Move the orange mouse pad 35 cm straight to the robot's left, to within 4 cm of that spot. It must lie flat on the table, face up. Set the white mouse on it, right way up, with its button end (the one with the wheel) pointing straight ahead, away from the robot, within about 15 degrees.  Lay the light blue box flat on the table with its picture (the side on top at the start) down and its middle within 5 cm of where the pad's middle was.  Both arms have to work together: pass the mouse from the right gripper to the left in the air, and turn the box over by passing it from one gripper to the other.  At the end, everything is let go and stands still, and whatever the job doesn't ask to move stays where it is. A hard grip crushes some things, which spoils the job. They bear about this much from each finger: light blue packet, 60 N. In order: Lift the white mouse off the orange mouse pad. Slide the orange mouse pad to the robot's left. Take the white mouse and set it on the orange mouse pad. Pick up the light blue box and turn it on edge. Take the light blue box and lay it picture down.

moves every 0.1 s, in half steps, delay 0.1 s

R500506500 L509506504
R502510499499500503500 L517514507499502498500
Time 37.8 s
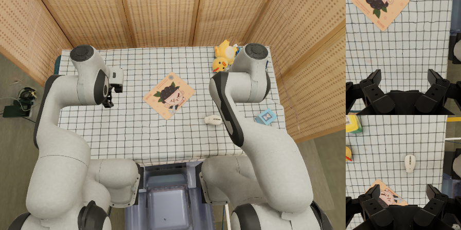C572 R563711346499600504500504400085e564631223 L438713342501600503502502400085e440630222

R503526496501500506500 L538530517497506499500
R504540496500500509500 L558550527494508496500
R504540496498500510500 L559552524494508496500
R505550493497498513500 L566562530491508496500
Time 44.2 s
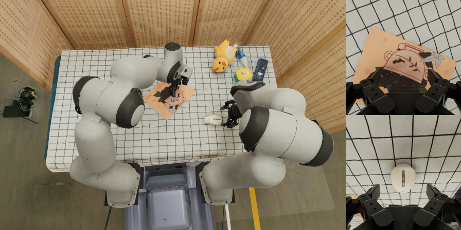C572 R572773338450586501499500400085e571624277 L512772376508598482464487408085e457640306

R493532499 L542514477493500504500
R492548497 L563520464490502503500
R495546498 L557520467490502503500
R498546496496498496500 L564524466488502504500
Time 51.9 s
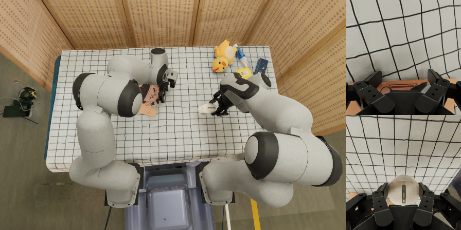C572 R556757346450587496509500400054e573622262 L494789373508595470479472406085e453646314

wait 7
R499502503 L499502503
R497502504 L495502503
R494500505 L485502505500496500500
R492500506 L475502508500492500500
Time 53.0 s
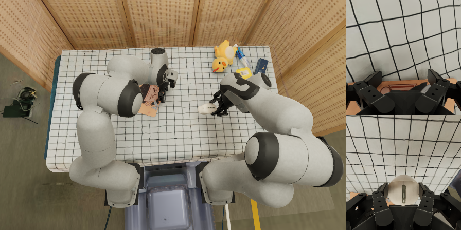C572 R556757346450587496509500400054e573622262 L494789373508595470479472406085e453646315

R488500508 L461502511500488500500
R483500511 L447502515500486500500
R479498515 L440500519503484501500
R471498519 L436500520503484501500
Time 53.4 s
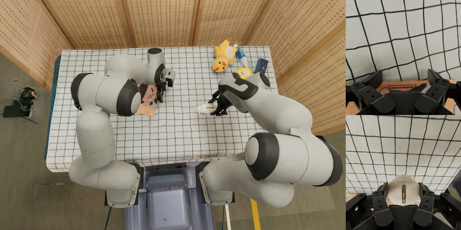C572 R555757346451587496509500400054e573622262 L491789374510595470483471406085e451646315

R467496523 L438498520503484501500
R461494529 L440496519503484501500
R456494533 L442494518503484501500
R453494535 L444492517504484500500
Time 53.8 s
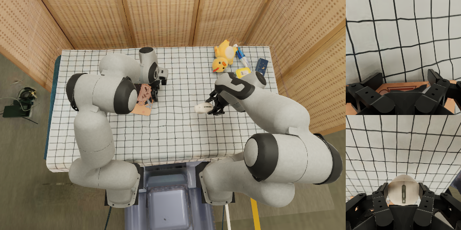C572 R550756347451587496509500400054e573622262 L481790377512595470492471405085e448646316

R452496537 L443490515504486500500
R450498538 L441490512504486500500
R450502538 L439488508504488503500
R451504540 L439486503504488503500
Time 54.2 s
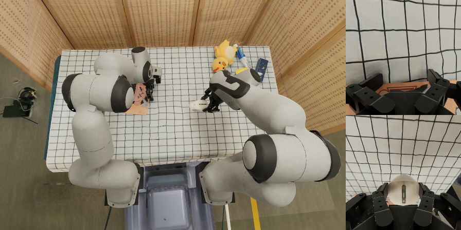C572 R544754350450587497509501400054e572622263 L475791378515595471498471404085e445646316

R451508540 L440484501504488503500
R452512542 L441482498504490500500
R450514543 L441482494504492500500
R450514543 L441482489504492500500
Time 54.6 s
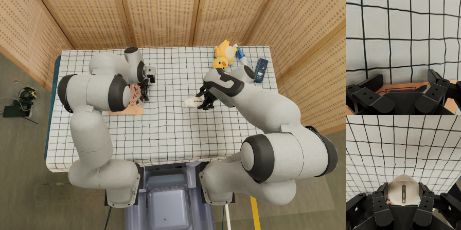C572 R536752354450586497509502400054e570622265 L466791378516595472503471404085e442646315

R450514543 L441480485504494503500
R450514543 L442480482504494503500
R451516540 L444480481504494503500
R454516538 L444480481505494502500
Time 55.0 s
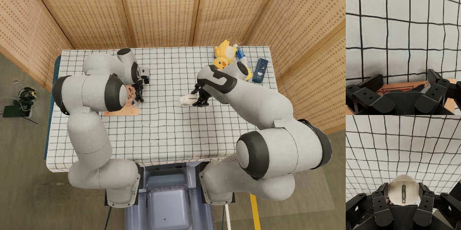C572 R530751357450587497509502400054e568622268 L459791376517594472506471405085e440644314

R458518537 L444482481505496502500
R461516535 L444482481504496500500
R470518530 L457482486
R473518527 L460482487
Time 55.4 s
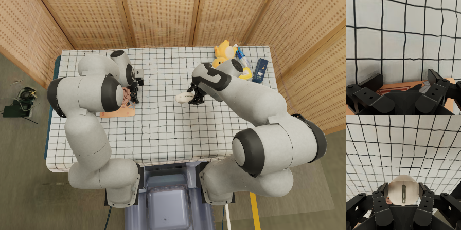C572 R525751360450587497509501400054e566622270 L452791373518595473508471405085e438643313

R477518525 L463482489504496503500
R478518522 L466482490504496503500
R479518521 L471484492
R481518521 L472484494
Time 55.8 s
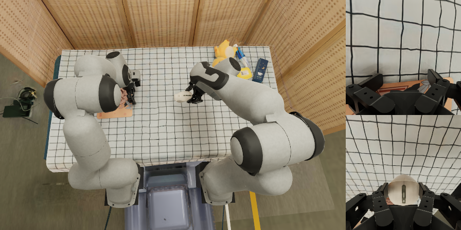C572 R524751361450587497509501400054e565622271 L448791372518595473510471405085e436642312

R481518521 L472484494
R481520521 L470484493
R483520520 L472484494
R481520521 L473484495505498502500
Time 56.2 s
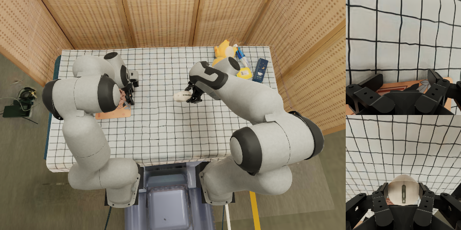C572 R523751361450587497509501400054e565623271 L446791371518594473510471405085e436642311

R481520521 L475484495
R481518521 L480482496
R483518520 L485482496
R485520519 L488482499
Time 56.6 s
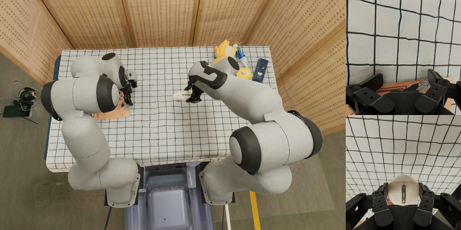C572 R522751362450587497509501400054e565623272 L444791371518595473510471405085e435641311

R487520518 L488484499
R486520516 L488484499
R486520516 L488484499
R486520516 L488484499
R487520518 L488484499
R487520518 L488484499
R489520514 L489486501
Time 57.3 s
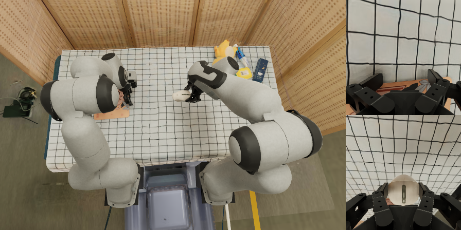C572 R522751362450587497508501400054e564623272 L444791370518595474511472405085e435641310

R491518513 L494488501
R492516511 L496494500
R494514510
R494512510 L499502503
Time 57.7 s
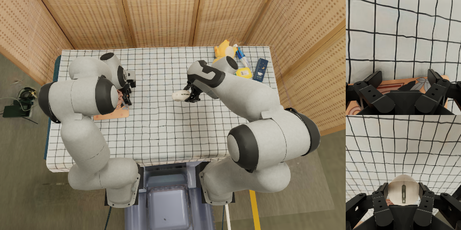C572 R521751362450587497508501400054e563623273 L443789370518595475511473404085e435639308

R494512510 L497504504
R494512510 L497504504
R494514510 L497504504
R494514510 L497504504
R496514509 L497504504
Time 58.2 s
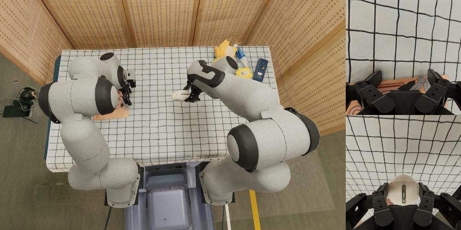C572 R521752363450587497508501400054e563623274 L443788370518595475511473404085e435639308

R497512508 L497504504
R497510508 L499504503
R499508507 L499504503
R500506504 L499504503
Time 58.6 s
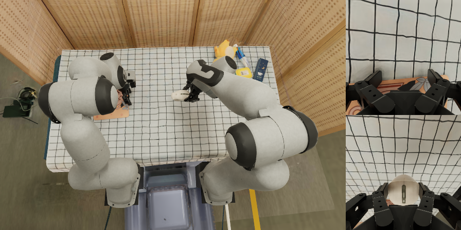C572 R520752363450587496507500400054e562623275 L443788370518595475511473404085e435639308

R502504504 L499504503
L499504503
L499504503
L499504503
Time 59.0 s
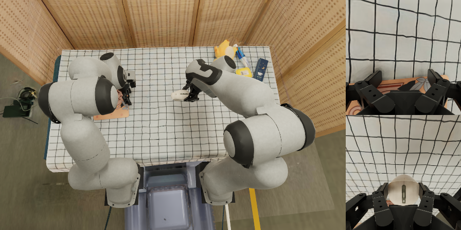C572 R520753364451587496508500400054e561623276 L443788370518595475511473404085e435639308

R504498498 L499504503
R504498498 L499504503
R504498498 L499504503
R503498496 L499504503
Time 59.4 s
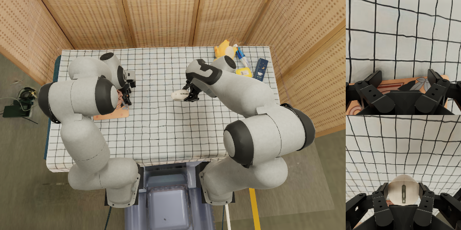C572 R520753364450587496508500400054e561623277 L443788370518595475511473404085e435639308

R501498497 L499504503
R500498496 L501504502
R498498496
R498498496
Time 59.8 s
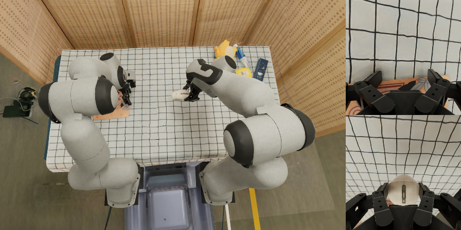C572 R521753364450587496508500400054e562623277 L443789370518595476511473404085e435639308

R500498496
R500498496
R500498496 L503490501
R500498496 L505478502
R500498496 L516446501
R500498496 L528414502
R500498496 L557382494504498494500
R500498496 L583360488508498489500
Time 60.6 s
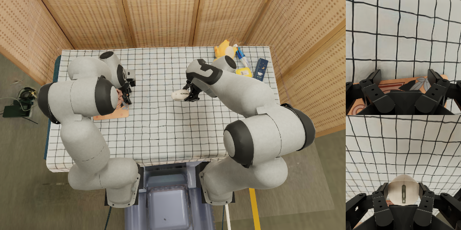C572 R521753364450587496508500400054e561623277 L444784372518595475510473404085e436637305

R500498496 L614358472514496484500
R500498496 L592394465512496487500
R500498496 L598406451514496484500
R500498496 L606412447515496481500
